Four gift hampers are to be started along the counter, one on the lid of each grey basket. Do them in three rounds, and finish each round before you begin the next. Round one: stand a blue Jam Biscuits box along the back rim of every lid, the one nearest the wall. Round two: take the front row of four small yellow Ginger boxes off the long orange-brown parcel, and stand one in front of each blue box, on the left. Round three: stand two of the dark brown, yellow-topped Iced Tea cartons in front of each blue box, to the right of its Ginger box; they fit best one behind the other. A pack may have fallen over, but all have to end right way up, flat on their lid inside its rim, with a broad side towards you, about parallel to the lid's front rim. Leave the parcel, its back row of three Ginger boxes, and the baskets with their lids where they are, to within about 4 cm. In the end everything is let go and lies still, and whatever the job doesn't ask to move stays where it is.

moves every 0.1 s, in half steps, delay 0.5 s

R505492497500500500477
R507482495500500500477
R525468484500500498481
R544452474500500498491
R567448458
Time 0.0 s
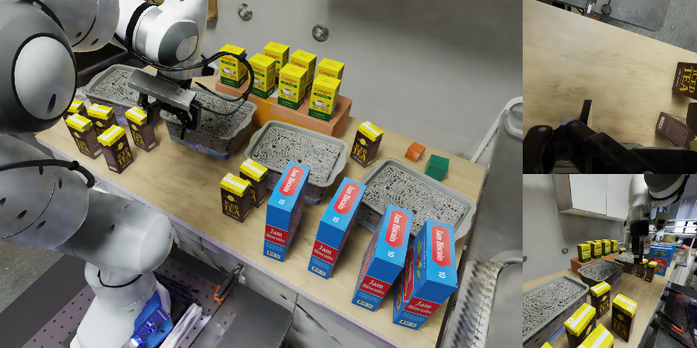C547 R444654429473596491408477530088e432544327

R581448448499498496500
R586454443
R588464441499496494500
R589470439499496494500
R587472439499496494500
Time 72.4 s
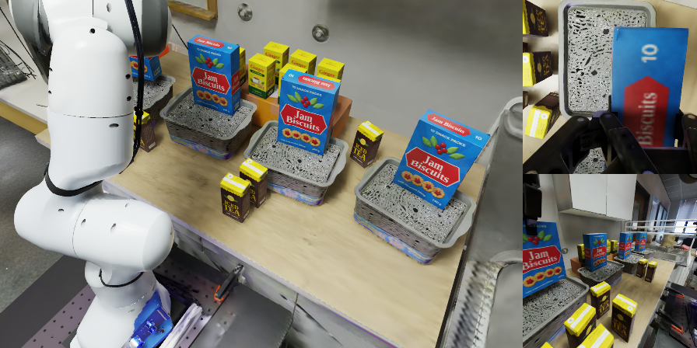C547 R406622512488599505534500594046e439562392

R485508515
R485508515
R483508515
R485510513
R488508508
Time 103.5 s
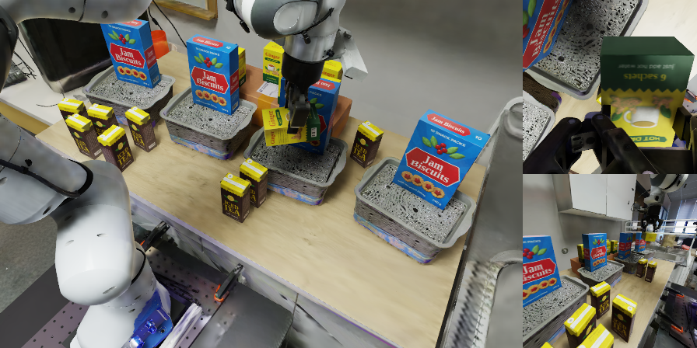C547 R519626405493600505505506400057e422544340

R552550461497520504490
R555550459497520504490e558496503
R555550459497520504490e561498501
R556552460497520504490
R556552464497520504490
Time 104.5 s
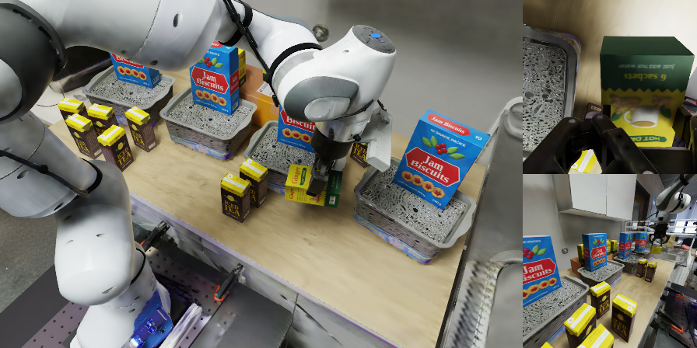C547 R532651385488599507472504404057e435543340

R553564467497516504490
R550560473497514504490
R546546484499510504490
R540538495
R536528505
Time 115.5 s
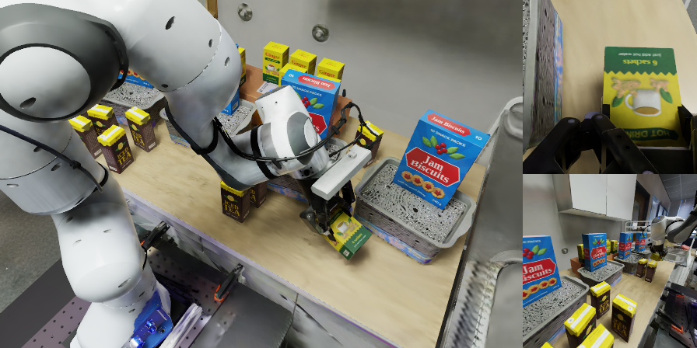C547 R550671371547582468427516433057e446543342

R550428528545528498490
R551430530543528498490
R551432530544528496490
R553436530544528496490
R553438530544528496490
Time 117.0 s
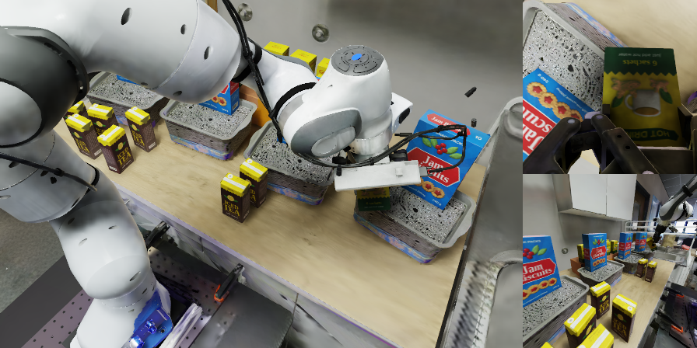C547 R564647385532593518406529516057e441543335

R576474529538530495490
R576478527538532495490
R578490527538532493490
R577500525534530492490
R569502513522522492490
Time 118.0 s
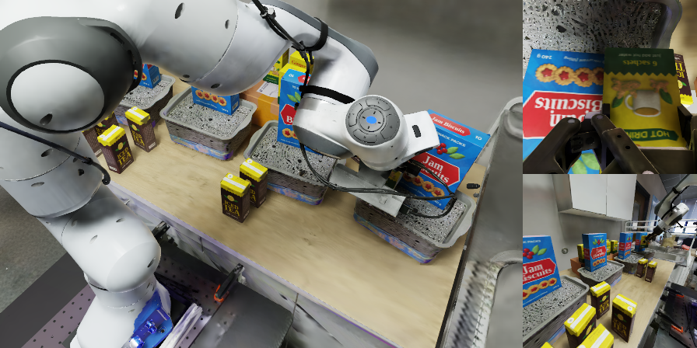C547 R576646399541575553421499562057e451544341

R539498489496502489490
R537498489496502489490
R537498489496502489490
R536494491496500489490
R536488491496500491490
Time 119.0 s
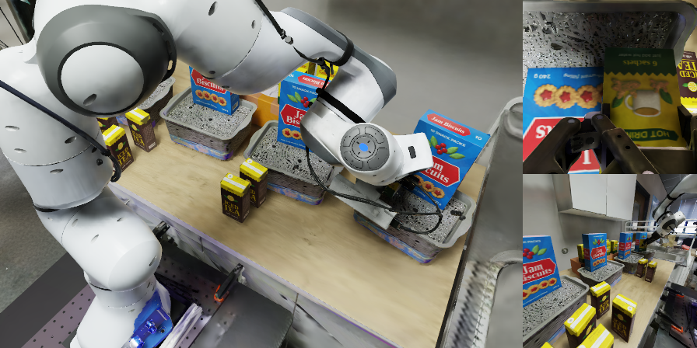C547 R579654400544572554425495566057e457546348

R520490492495500493490
R509498494
R502502498
hold
hold
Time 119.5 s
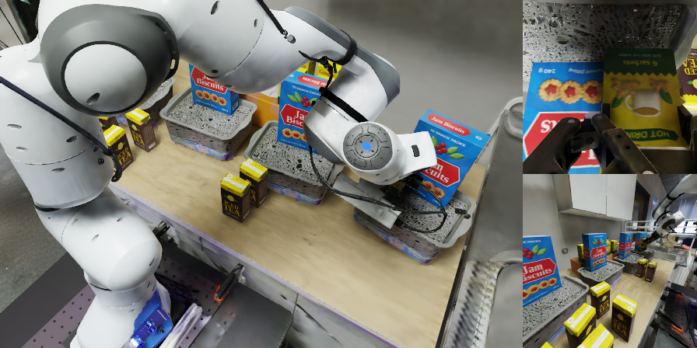C547 R581653400545571554425497566057e458546349

hold
hold
hold
R494510497504502499490
R491524494505504495490
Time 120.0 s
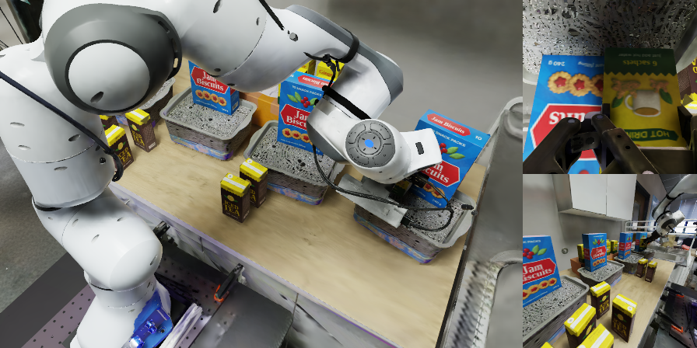C547 R583652399547571552425501566057e458546349

R491536494505504495490
R491546494
R493544497
R494538499
R496524499
R498512502
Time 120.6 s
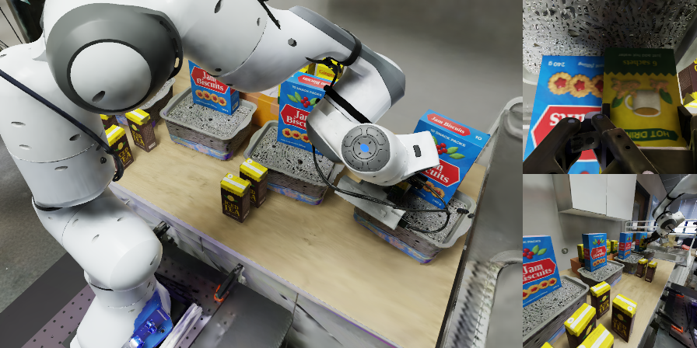C547 R583653399549569553426500567057e459547350

R499502504502498500531
R499498504502498500531
R499498504502498500531
R499498504502498500523
R497500504502498500513
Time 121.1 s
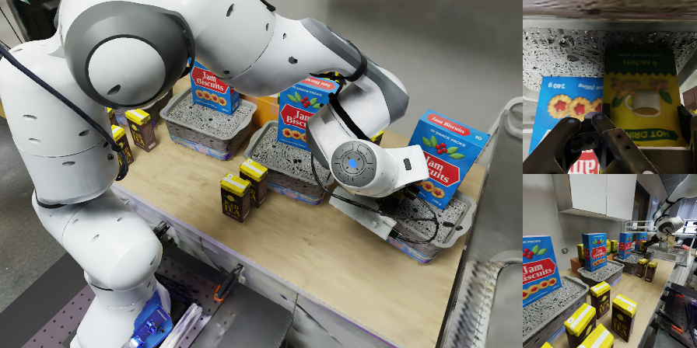C547 R582660398550569552427502568057e461548353

hold
hold
hold
hold
hold
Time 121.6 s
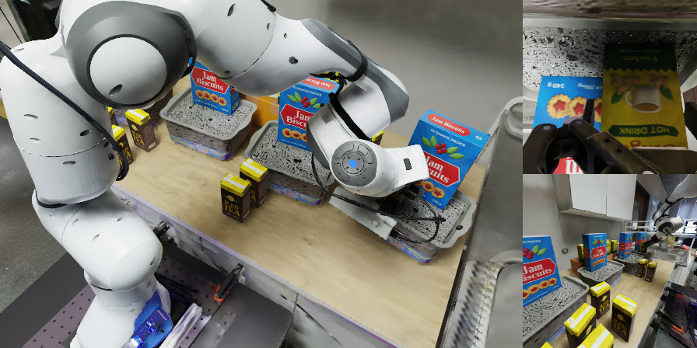C547 R583660398550569552427502568086e461548353

hold
hold
hold
R495490495
R491478492
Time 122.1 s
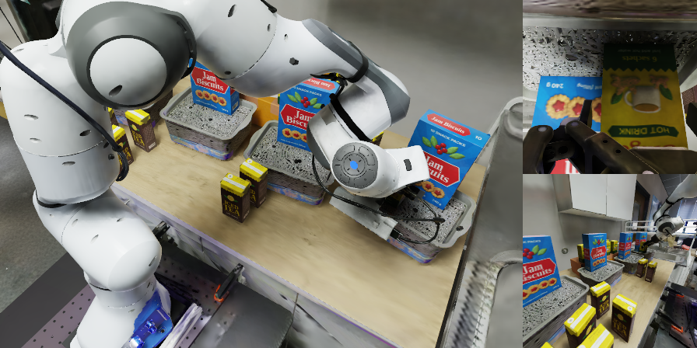C547 R583660398550569553427501568088e461548352

R485456485500502502500
R475434479
R468416478495508503500
R459404480493510505500
R454400497491512506500
R451402513490512508500
R453414534490512510500
R458426547488512510500
R466442561488512512500
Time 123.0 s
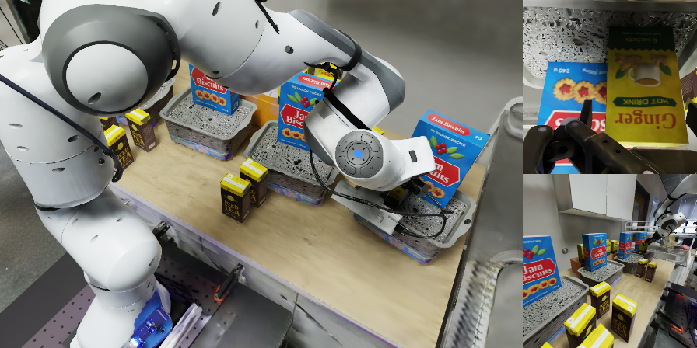C547 R582652396550570551427502568088e457546348

R470458572487510514500
R478468575486508518500
R489470579486506518500
R498472585486506518500
R506476587486504518500
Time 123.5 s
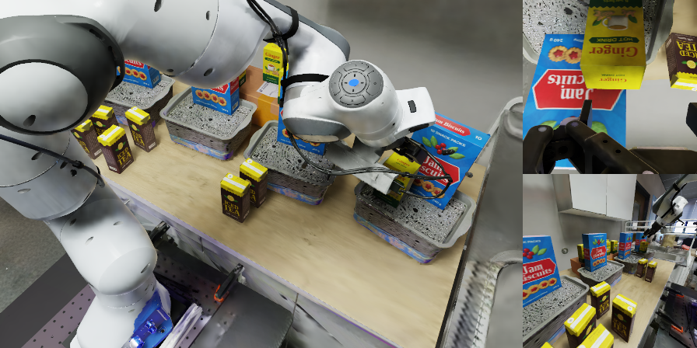C547 R576635402548576544429504571088e446543339

R511484594484504517500
R516488597484502517500
R518490597484500517500
R514494598483498515500
R507498601483494515500
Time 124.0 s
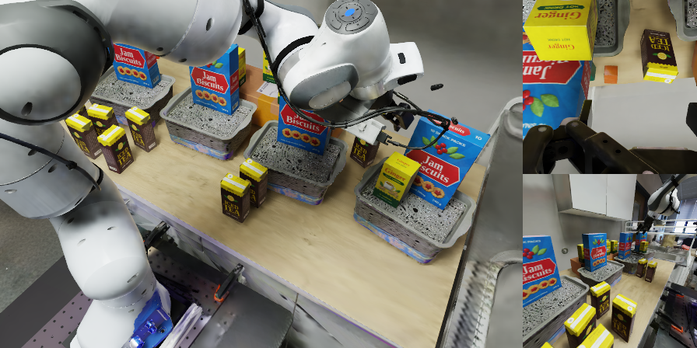C547 R569628417541583537430503571088e443543342

R501500600483494515500
R489506602483490513500
R481510600483488513500
R473512599481486513500
R470516596482486511500
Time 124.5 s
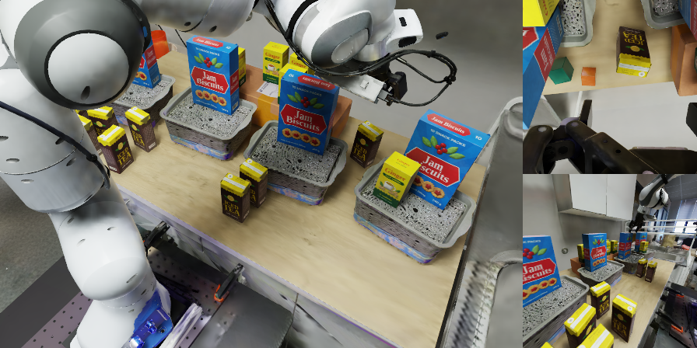C547 R567624433531590531427502568088e450544348

R468518594482484511500
R466520591482484509500
R467528587482484509500
R471532578482486507500
R477532569485488505500
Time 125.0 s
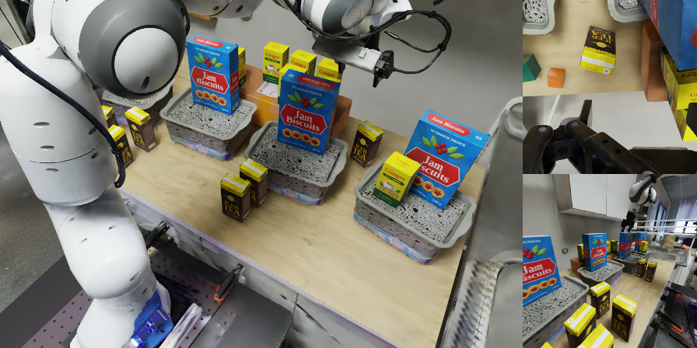C547 R561625450519595525419501559088e458547356

R485530558487490504500
R491524545489492502500
R500526533490496500500
R504526523492498499500
R507528518492498499500
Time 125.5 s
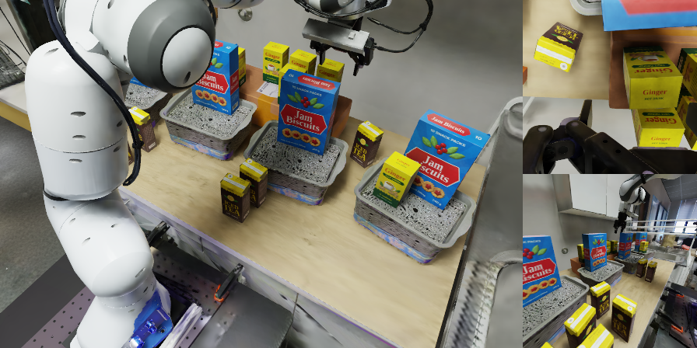C547 R552628464509598519413499548088e463551364

R505528515493498497500
R505526515493498497500
R503524515494500497500
R503524515494500497500
R506520513495500495500
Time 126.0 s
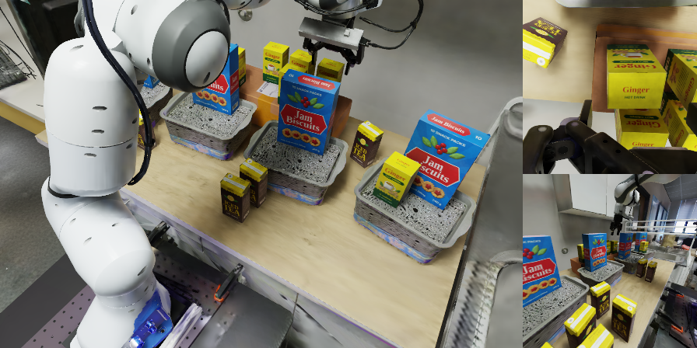C547 R548633470505599516410497544088e467555369

R508516514495500495500
R508510512497500495500
R510508512497500495500
R510506512497500495500
R510508512497502495500
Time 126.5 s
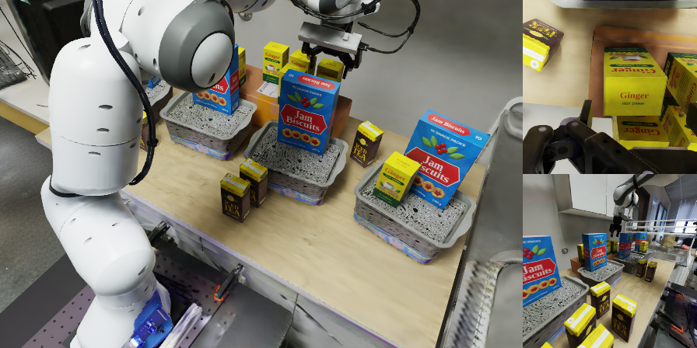C547 R548636471503599514410497543088e468556370

R508508512
R507506507
R506504503
R504500501
hold
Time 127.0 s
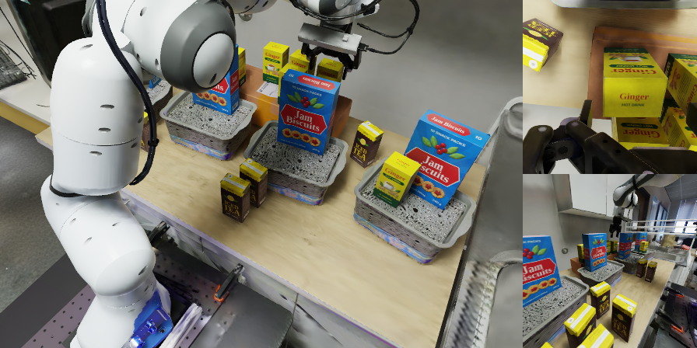C547 R548637471504599514409498542088e468556371

hold
hold
hold
hold
hold
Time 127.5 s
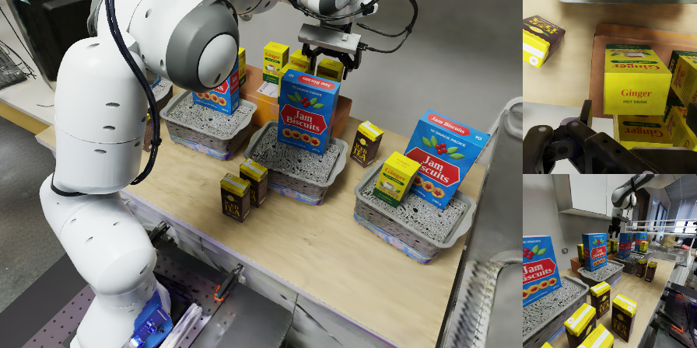C547 R549638473505599512410499543088e469557372

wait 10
R498516498
R497534495
R496550497
R500562498
R502558500
R506550503
R505534505
R507520505
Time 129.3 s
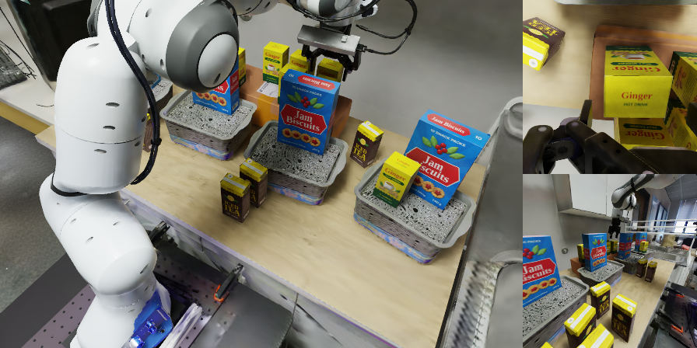C547 R548640472505599512410499544088e469557372

R507510505503498496460
R507506505503498496460
R507506505502498498460
R504506503500498498460
R504504503500498500460
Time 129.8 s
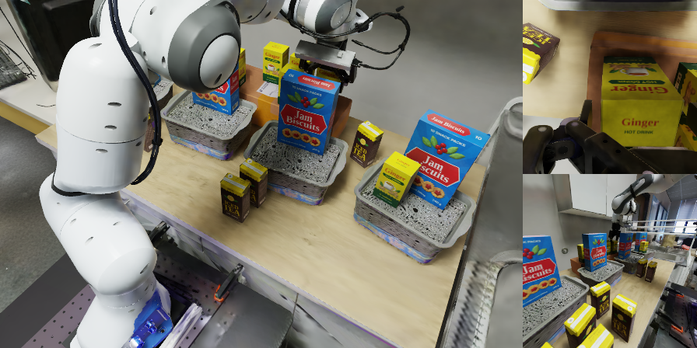C547 R547648472505599512410499544088e470558373

R502504500500498500460
R502504500500500500460
R502504500500500500460
R502504500
R502504500
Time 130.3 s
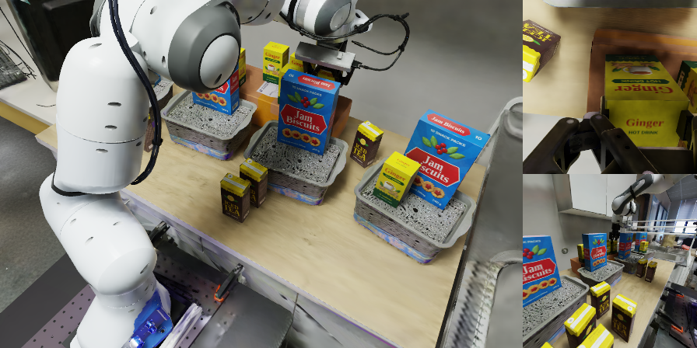C547 R548648472506599513410500543059e470558373

R502504500
hold
R502490500
R502478500
R500452498
R498428498
R491388492
R481354484500500500490
R472332478
R464324473
R459326470502498502490
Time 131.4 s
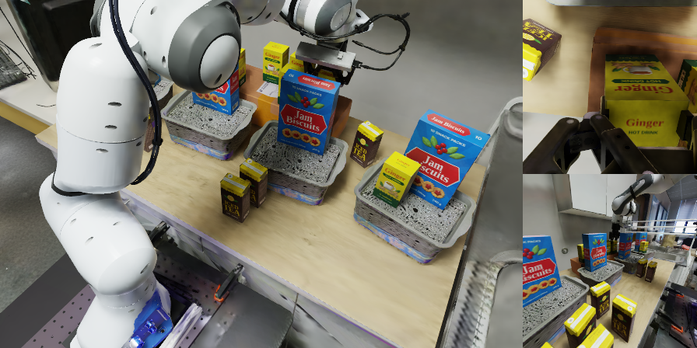C547 R549648472506599513410500543059e469557372

R455332469
R450340464
R444344461
R438368452501498506490
R435388447500498508490
